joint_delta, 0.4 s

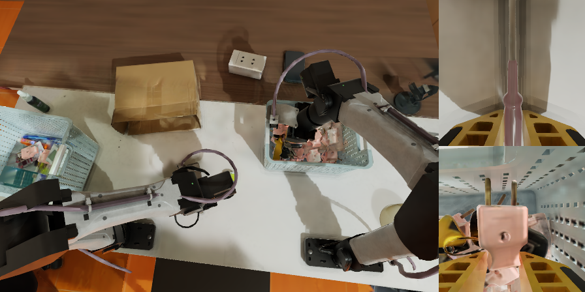R joints 19 103 74 -52 -12 -65, 326 -156 78, 7 26 -96, 100 -8 5, 24. L joints -65 92 47 -45 -3 -85, 113 95 13, 5 4 -100, 35 -94 -2, 12. Camera 53 0 719, 31 6 -95, 8 -100 -4

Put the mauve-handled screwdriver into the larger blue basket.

R466455550422496460476 L491430624343499493488
